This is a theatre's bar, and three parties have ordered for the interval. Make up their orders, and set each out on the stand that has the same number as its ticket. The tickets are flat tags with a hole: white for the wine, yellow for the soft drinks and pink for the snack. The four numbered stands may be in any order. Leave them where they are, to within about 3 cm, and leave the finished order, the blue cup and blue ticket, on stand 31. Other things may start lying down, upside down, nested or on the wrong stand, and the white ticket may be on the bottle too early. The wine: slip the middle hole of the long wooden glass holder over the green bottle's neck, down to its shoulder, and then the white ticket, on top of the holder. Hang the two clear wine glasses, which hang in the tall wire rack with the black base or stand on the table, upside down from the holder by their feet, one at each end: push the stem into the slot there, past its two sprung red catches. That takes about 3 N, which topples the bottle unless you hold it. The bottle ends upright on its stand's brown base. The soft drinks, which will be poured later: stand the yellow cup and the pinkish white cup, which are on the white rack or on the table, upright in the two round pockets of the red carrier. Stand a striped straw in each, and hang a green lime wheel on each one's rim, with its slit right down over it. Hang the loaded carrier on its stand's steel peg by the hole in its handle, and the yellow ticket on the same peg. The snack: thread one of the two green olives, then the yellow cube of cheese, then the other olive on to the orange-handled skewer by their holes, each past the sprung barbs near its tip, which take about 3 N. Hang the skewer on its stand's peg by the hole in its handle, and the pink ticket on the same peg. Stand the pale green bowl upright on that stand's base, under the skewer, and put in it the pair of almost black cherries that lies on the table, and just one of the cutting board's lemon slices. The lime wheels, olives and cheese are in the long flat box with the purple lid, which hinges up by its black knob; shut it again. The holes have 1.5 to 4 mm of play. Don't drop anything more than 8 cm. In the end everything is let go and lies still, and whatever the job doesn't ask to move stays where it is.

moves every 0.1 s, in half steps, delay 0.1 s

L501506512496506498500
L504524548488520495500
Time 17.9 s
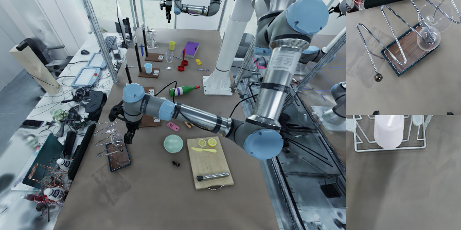C553 R488690741495600505475494597087 L450671343482598495524509597087

L511548602475542489500
L524574665463566484500
L543596722453590480500
L539580688461576482500
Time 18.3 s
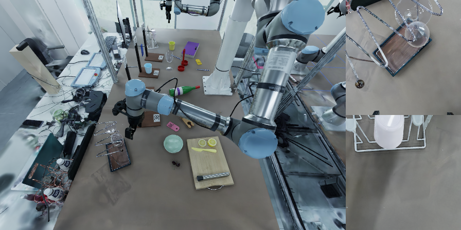C553 R488690741495600505475494597087 L451676353485598489538516591087

L561586717457592480500
L586588738455604478500
L574568693463584484500
L596568712461596482500
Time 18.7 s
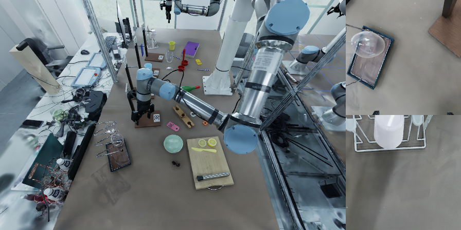C553 R488690741495600505475494597087 L458687379486596476571526566087

L613562715463600482500
L594546670471578485500
L602540667473580485500
L597532647477572489500
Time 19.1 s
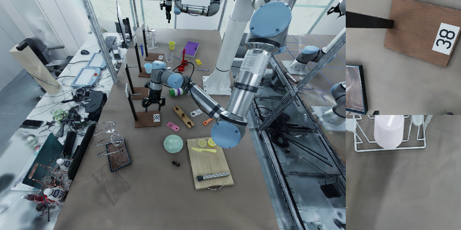C553 R488690741495600505475494597087 L470695403482593468591528530087

L582524620482560491500
L560514585488542495500
L537508552492526496500
L519502529496514498500
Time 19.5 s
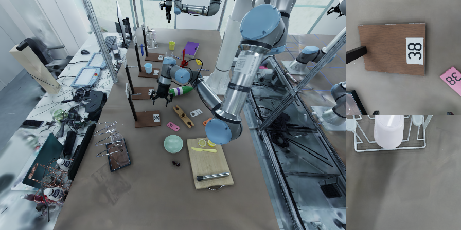C553 R488690741495600505475494597087 L480698418478591465597525504087

L509500516498506498500
L504498508
L502498504
hold
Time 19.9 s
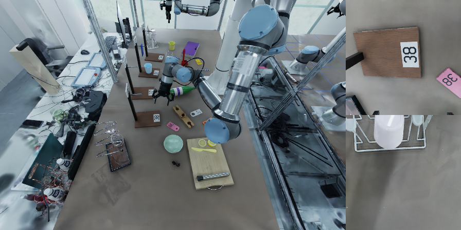C553 R488690741495600505475494597087 L481699420477591465597524500087

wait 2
L503508516498508500500
L513532561492530496500
L534564630484562493500
L566596709473596487500
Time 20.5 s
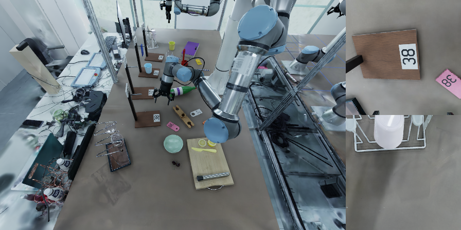C553 R488690741495600505475494597087 L482700423476590465597524495087

L561586683477584489500
L598600735473604487500
L581574678480578491500
L623584728475598489500
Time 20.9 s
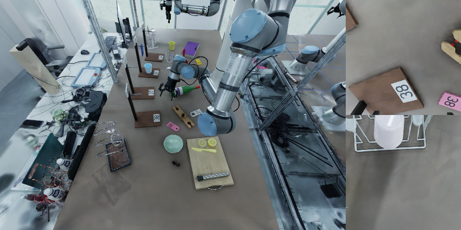C553 R488690741495600505475494597087 L490710447467588466589517457087

L599562675482574491500
L643568717480592491500
L614550665486570493500
L648550691484580495500
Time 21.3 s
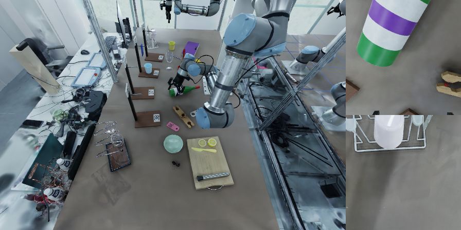C553 R488690741495600505475494597087 L503719471460587472569508428087

L660542690484580495500
L646534667486570497500
L610522621490550498500
L570514575494532498500
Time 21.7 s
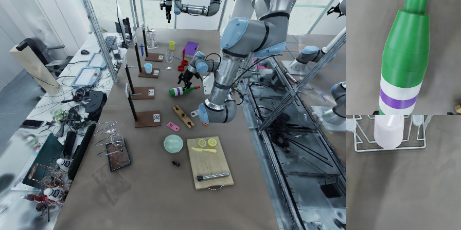C553 R488690741495600505475494597087 L521724493454587480542502409087

L538508538498516500500
L517504517498508500500
L506504508
L502502504
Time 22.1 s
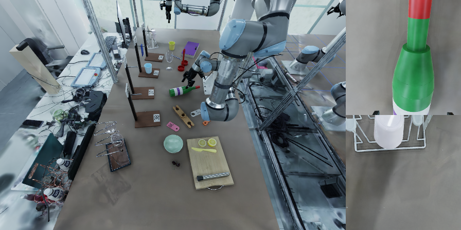C553 R488690741495600505475494597087 L527725500453587483533500406087

hold
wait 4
L496512494
L494522492
L492534490500502500500
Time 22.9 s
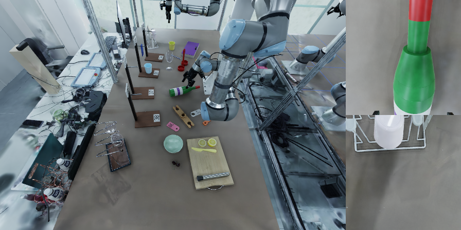C553 R488690741495600505475494597087 L528726500453586483532500405087

L494532490
L492536490
L489536489
L485540489
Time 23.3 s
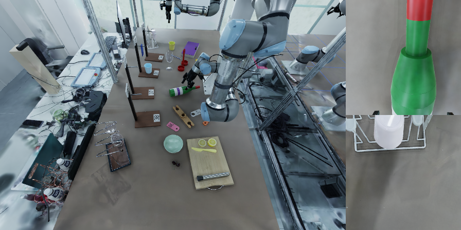C553 R488690741495600505475494597087 L527729499452586484532500405087

L483544489
L483546489
L485540489
L483538489
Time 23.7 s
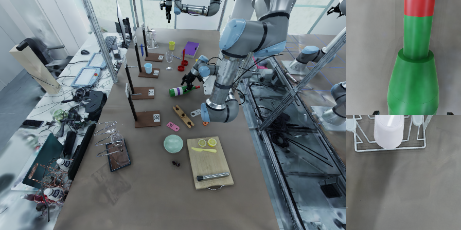C553 R488690741495600505475494597087 L525735498452586484532500405087

L481538489
L480540491
L484532493
L488522495500502500460
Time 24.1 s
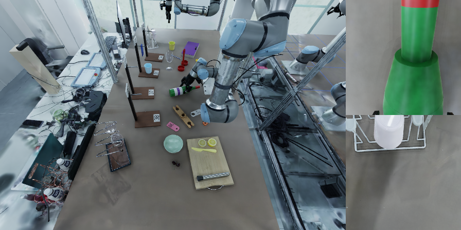C553 R488690741495600505475494597087 L523739497452586484532500405087

L492514496500502500460
L496506496500502500460
L498504496
L498502498500500500460
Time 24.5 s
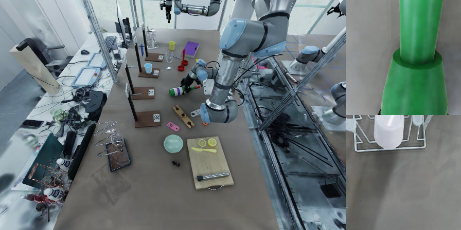C553 R488690741495600505475494597087 L522741497452586484531500405073

L498502496500500500460
L500502496500500500460
L500502496500500500460
L500502496
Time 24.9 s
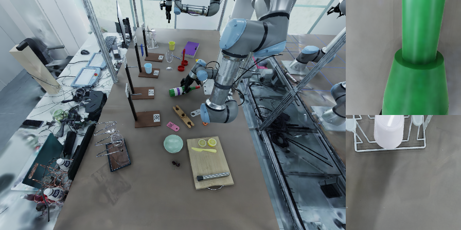C553 R488690741495600505475494597087 L522741497452586484531500405071

L500500500
hold
L500498500
L502496500
L502494500
L502494500
L502472500
L502450502
L502410502
L500378500
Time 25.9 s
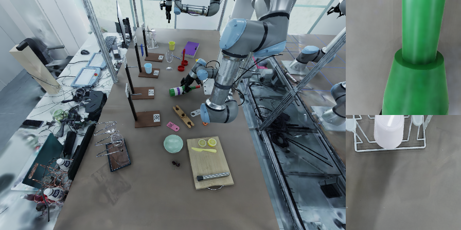C553 R488690741495600505475494597087 L522739497452586484531499405071

L498352500
L498336500
L498346500
L500362500
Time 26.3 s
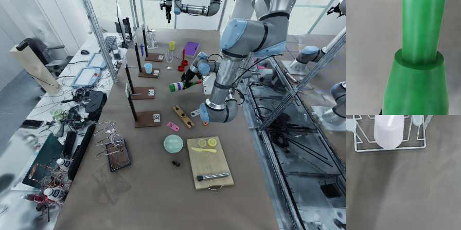C553 R488690741495600505475494597087 L522723496452586484531499405071

L500400500
L500434500
L500462500
L498480502
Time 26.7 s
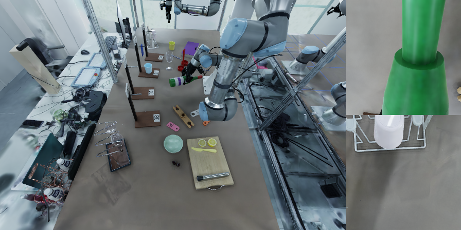C553 R488690741495600505475494597087 L522710496452586484531499405071

L498490502
hold
hold
L500506502
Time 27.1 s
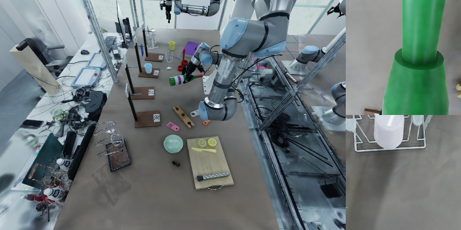C553 R488690741495600505475494597087 L522707496452586484531500405071

L500506500
L500506500
L500506500
L496506498504496500490
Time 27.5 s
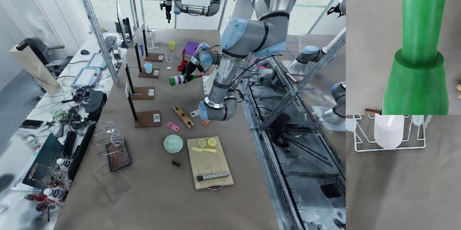C553 R488690741495600505475494597087 L522708497452586485531500405071

L486508497510488502490
L470510497522476505490
L448512495534462508490
L428512494549450512490
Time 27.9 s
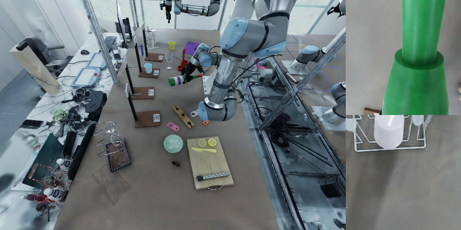C553 R488690741495600505475494597087 L520709497452587486535504406071

L407512489561438515490
L393510483573428514490
L383504476581422514490
L378498468585420514490
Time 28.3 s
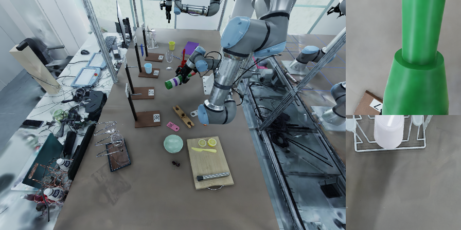C553 R488690741495600505475494597087 L510711496450586495555528421071

L378492462587420512490
L384484456585424510490
L392480453580430506490
L406476455572440504490
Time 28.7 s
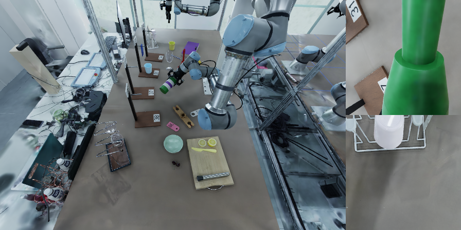C553 R488690741495600505475494597087 L496710492445583508574553458071

L424476460560450503490
L444480469546464502490
L465486478530478501490
L479490487518488501490
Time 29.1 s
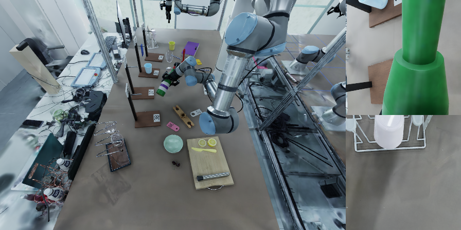C553 R488690741495600505475494597087 L486708487441579516579561490071

L490494493508494500490
L494496496
L498496498
hold
